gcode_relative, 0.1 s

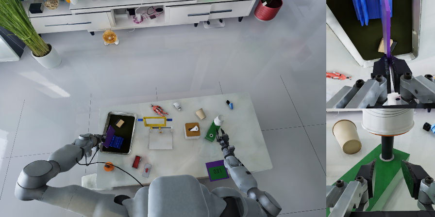R 488 -441 89, 92 0 -38, 0 -100 0, 36. L 466 428 202, 46 -18 -87, 35 94 -1, 3. Camera 69 29 1474, 42 -2 -91, -7 -100 -1

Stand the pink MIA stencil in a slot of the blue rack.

T1 G91 G1 X0.0 Y0.0 Z0.0 A0.0 B0.0 C0.0 S36.3
T2 G91 G1 X-0.3 Y-0.7 Z-2.7 A0.0 B0.0 C0.0 S0.0
